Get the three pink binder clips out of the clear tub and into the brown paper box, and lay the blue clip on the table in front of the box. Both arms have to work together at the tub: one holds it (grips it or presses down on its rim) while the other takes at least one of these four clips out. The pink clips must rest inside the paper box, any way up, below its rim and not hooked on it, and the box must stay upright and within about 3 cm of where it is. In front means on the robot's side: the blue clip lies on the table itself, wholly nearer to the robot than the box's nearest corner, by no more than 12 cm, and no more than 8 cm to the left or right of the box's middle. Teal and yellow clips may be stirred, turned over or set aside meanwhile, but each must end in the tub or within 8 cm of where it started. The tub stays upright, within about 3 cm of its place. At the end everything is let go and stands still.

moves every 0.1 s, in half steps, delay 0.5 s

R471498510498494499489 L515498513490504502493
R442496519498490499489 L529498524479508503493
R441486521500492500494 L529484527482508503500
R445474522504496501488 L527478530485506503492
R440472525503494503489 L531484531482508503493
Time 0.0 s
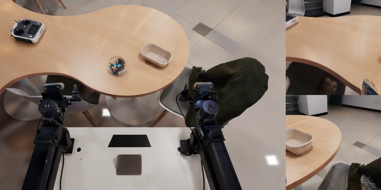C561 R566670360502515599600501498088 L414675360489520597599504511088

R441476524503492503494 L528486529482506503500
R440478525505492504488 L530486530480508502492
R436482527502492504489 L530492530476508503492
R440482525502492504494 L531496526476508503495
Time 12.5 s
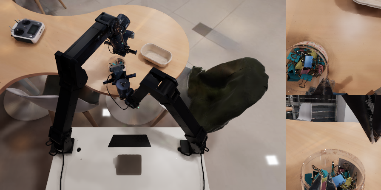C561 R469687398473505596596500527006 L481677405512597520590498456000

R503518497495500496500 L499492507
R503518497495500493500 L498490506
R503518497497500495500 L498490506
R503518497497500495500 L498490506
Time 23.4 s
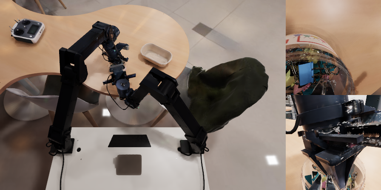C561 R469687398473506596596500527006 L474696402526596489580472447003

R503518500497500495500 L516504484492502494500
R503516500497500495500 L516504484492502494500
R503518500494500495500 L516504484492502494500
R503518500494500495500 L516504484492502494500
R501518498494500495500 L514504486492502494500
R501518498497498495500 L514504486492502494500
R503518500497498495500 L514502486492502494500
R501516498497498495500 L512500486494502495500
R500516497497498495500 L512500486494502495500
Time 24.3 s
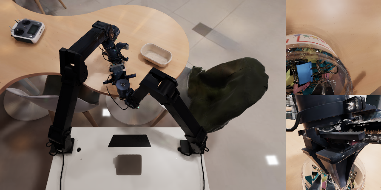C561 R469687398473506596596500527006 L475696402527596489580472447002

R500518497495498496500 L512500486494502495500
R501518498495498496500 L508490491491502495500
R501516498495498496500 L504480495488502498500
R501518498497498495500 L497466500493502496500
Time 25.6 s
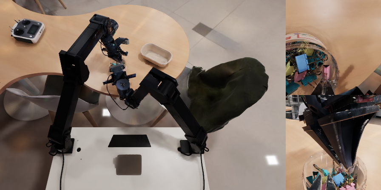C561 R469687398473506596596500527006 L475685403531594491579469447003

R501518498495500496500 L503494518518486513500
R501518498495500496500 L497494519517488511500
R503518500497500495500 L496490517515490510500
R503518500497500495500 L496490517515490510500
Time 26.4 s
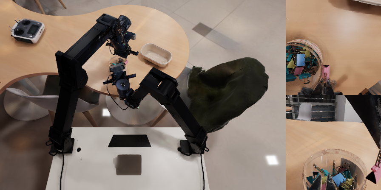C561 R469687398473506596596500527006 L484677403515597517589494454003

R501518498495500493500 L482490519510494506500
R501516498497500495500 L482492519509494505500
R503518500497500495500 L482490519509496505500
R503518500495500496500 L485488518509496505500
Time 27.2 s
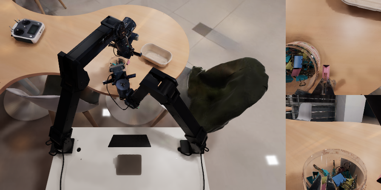C561 R469687398473505596596499527006 L486677403512597521590499456003

R503518500495500496500 L483490517509496505500
R501518498495498496500 L483490517509496505500
R501518498495498496500 L483490517509496505500
R501518498497498495500 L483490517509496505500
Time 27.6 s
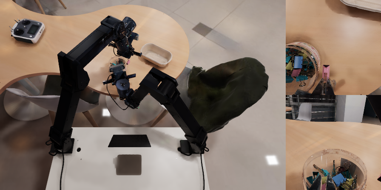C561 R469687398473505596596500527006 L486677403512597522590499456003

R501518498497498495500 L485488518509496505500
R500516497495498496500 L485488518509496505500
R500516497495498496500 L483490517509496505500
R501518498494498495500 L483492517508496506500
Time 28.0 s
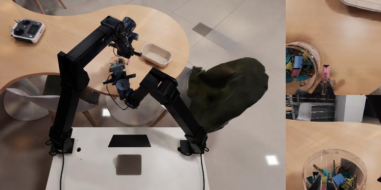C561 R469687398473505596596500527006 L486677403512597522590499456003

R501518498495500493500 L483490517508496506500
R501518498495498493500 L483490517508496506500
R501518498497500495500 L483496514508496506500
R501518498497498495500 L484498516508496506500
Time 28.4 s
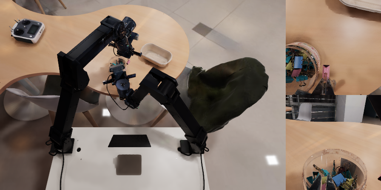C561 R469687398473505596596500527006 L486677403512597522590499456003

R501516498495500496500 L483496517508496506500
R501516498495500496500 L483492520509496505500
R503518500495500496500 L482492519509496505500
R504488498497500495500 L485492518509496505500
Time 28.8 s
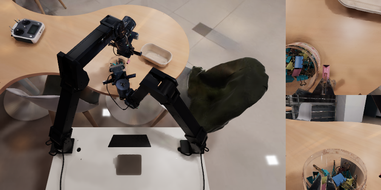C561 R469687398473506596596500527006 L486677403512597522590499456002

R505458497497500495500 L483490517508496506500
R505446497 L485490518509496505500
R518444476 L503492524510490498500
R534458453502500507500 L523494532511484491500
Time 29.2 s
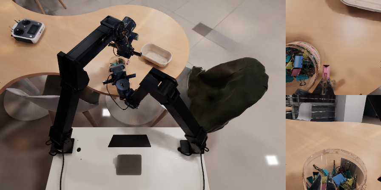C561 R469687398473505596596500527006 L486677403512597522590499456002

R543464440504500508500 L537494537513482485500
R527462462507502511500 L522496529511486491500
R533460470507504514500 L523496532512484489500
R548464465507504511500 L529496534512482486500
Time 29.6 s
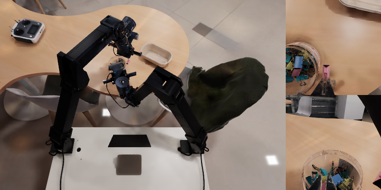C561 R471683396473511596596495528006 L487677403513597523590498457002

R562460458505504512500 L539496541514480483500
R538462474505502512500 L524498531511486491500
R543464486505504512513 L525496532511484491500
R559468489504506511513 L530494536512482486500
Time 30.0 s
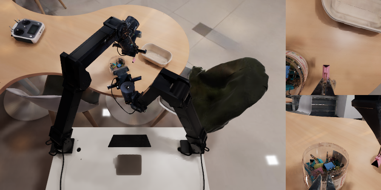C561 R478682387473513595596493528006 L494676406520594526592490463002

R573466488504508511508 L538494542513480482500
R546468495504506511500 L524494533512484489500
R546470495505506510512 L524496533510484488500
R560472493504506508512 L533494538513482485500
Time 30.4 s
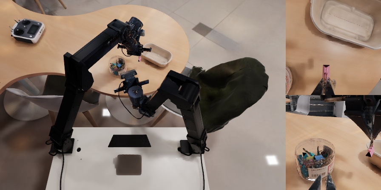C561 R489680380474513596596494527015 L503676409528591531594481471002

R576470493504508508506 L544498545513478482500
R547472497504506508500 L529496534512484489500
R544476495504504508512 L530496536513484488500
R558476494502504507512 L538496542513480485500
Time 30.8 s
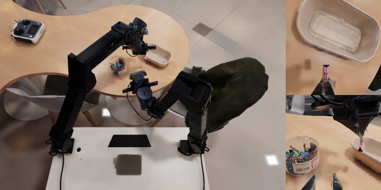C561 R498678379477513597597494524024 L509676412534587535593474476002

R576474493502508507507 L547502550514476480500
R545478496504504508500 L529498537512482489500
R544480495502504507511 L522500536511484491500
R556476492502504507511 L519506540511482491500
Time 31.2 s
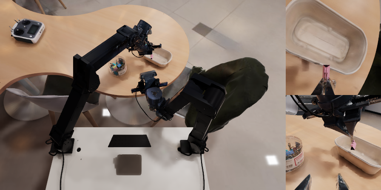C561 R509676377481514597598495520035 L518677414540583540592465481002

R576474493502508507507 L525518542509482492500
R545482496503504505500 L512512536508484496500
R544484495503502505512 L498512524507488501500
R558480494503504505512 L486516522506490505500
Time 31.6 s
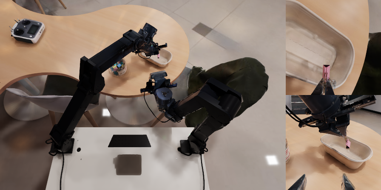C561 R523674376485515598599496515049 L528680418545577544589456487002

R575476492503508505507 L485526524505492507500
R544482495 L484514526506492505500
R542486494500500503511 L485510524506492505500
R558482494500502503511 L485506524507492504500
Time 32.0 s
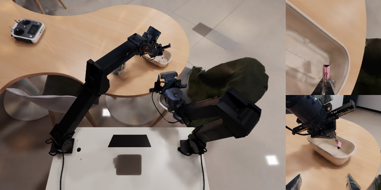C561 R532673375488516598599496513058 L532684420546576546588453491002

R573480494502506501507 L485512524506492505500
R542488496 L485506524506492505500
R539486494502500501512 L485498524507492504500
R556480492503502503511 L483492523507492504500
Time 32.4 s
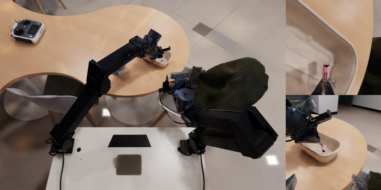C561 R544671373492517598600498508069 L532689420544578544589454492002

R572478492504506501507 L483490523509492502500
R541484495 L483490523509492502500
R508484499 L485488524509492502514
R496482502507496501500 L485480527510492501511
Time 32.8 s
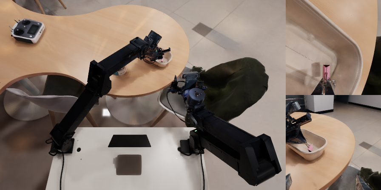C561 R557670372497518598600498503083 L532692420544579543589455492002

R500478503507498501500 L487480525510492501507
R500478503507500501500 L485484524509492502500
R499478504507500501500 L485484524509492502500
R499476504510500501500 L485486524509492502500
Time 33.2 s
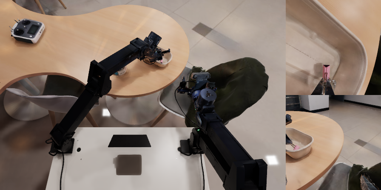C561 R565670371499520598600499501087 L532693419543580543589456492006

R499474504510500501500 L474468525509492502500
R499474504510500501500 L462446526510492501500
R499474504510500501500 L451432521508490499500
R499474504510500501500 L444424523508488499500
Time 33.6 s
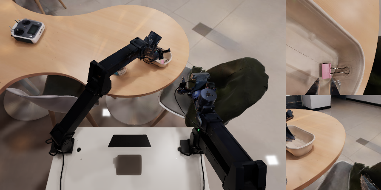C561 R565671370499522598600499501087 L532692420543579543589455492013

R499474504510500501500 L427450515497478500500
R500478503510500501500 L415476502485468503500
R502486501507500501500 L435488506489474504500
R502494501 L435488506487472502500
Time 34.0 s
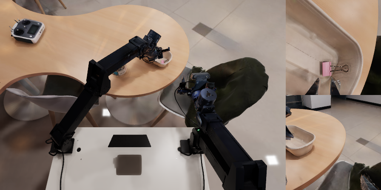C561 R564671370499521598600499502087 L529687419543579543589455493013

L422490502485468503500
L438488503490476502500
L442484506490474502500
L438490505485470503500
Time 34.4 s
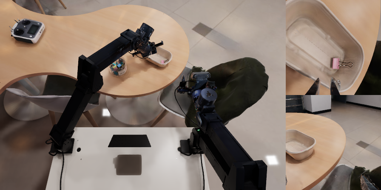C561 R564668371498517598600499502087 L518682419539583541589455507013

L428492499479464503500
L426488501479462503500
L426486501479462503500
L429488498478464505500
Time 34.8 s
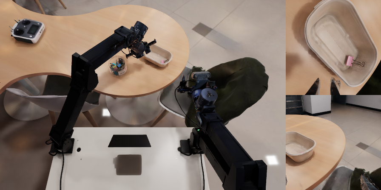C561 R564667371499516599600499501087 L508682416533588534587457525013

L427494496475464505500
L426500495475464505500
L424508494474464507505
L426506495475464508505
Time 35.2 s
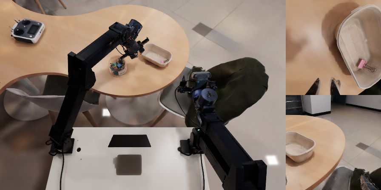C561 R564667371499516599600499502087 L499682414528593526581463546013

L448504500486476507500
L453510500486478507500
L455514501486478507500
L454514498485478506500
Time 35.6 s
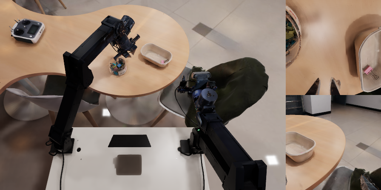C561 R564668371498516599600499502087 L488681411524596514569473567014

L456516502488480508500
L462516507491482508500
L469518505494486508500
L472516505495488506500
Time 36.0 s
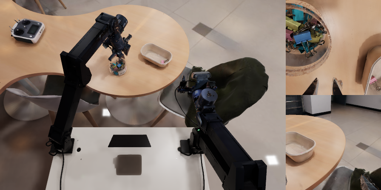C561 R564668371498516599600499502087 L482682410522597505560482578017

L472514505495490506500
L469510508496488507500
L471514507496488507500
L475510508499492507500
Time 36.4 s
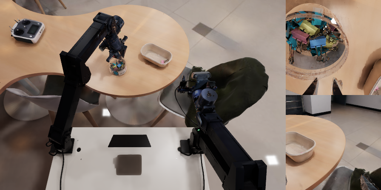C561 R564668371498516599600499502087 L478685409522598498552490585017

L479506509502496507500
L483500511505498507500
L483500511505498507500
L483500511505498507500
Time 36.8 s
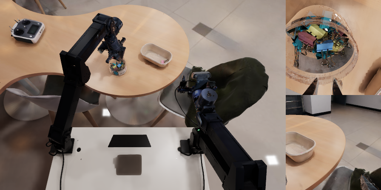C561 R564668371498516599600499502087 L476687408522597494548495588017

L483500511505498507500
L483500511505498507500
L484500510503498505500
L489500507
L495500503
L496502502
L496502502
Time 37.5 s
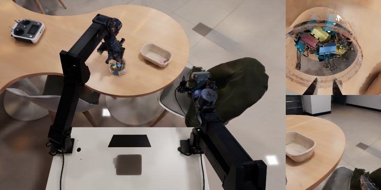C561 R564668371498516599600499502087 L475688408521598494547495588017

L496504499
L496506499
L496506499
L496502502
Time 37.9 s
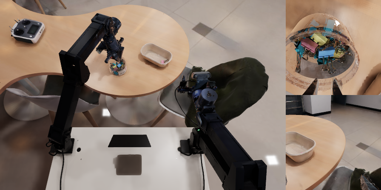C561 R564668371498516599600499502087 L474687409521598496546494588017

L496502502
L496502502
L496504499
L496504499
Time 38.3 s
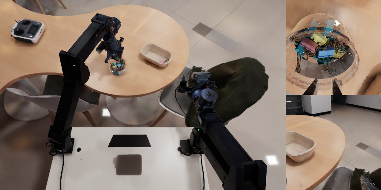C561 R564668371498516599600499502087 L474687409521598495546494588017

L496504499
L496502502
L496502502
L496502502
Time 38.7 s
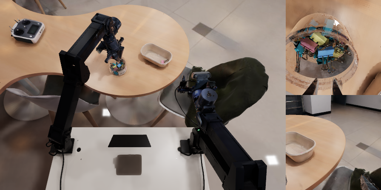C561 R564668371498516599600499502087 L474687409521598496546494588017

L496504499
L496504499
L496504499
L496500502
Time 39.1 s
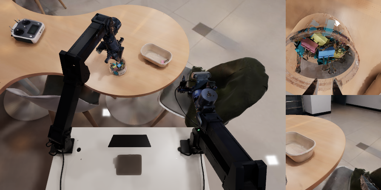C561 R564668371498516599600499502087 L474687409521598496546494588017

L496500502
L496500502
L496502502
L497500500
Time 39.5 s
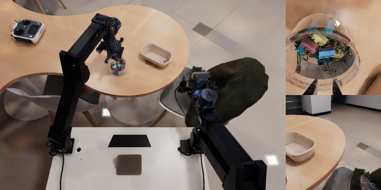C561 R564668371498516599600499502087 L474688409520598495546495588017

L500516500
L501532498
L504538501
L505526504
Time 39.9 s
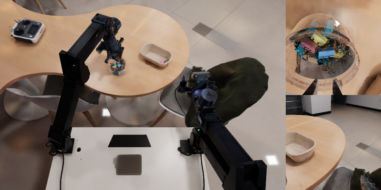C561 R564668371498516599600499502087 L474687409521598495546494588017

L505516504
L505512504
L503510503
L502508501
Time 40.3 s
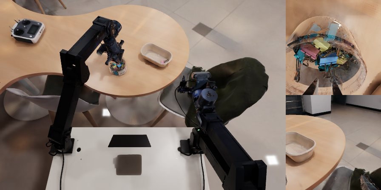C561 R564668371498516599600499502087 L474694408520598494546496589017

L502508501
L503508503
L500508503
L499506502
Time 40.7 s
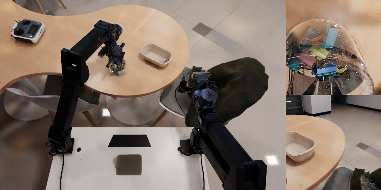C561 R564668371498516599600499502087 L475697409520598494546495588017

L499504502
hold
hold
L499504502500498503494
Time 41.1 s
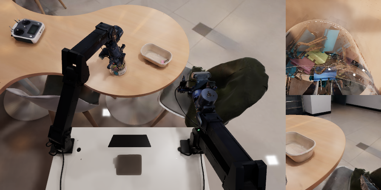C561 R564668371498516599600499502087 L475699409520598495546495588017

L499502502500498503494
L499502502500500503491
L497504500500500503493
L498504499499500502495
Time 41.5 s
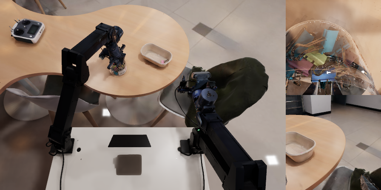C561 R564668371498516599600499502087 L475699409520598495546495589017

L498504499499500502495
L498504499500500500495
L498504499500500500504
hold
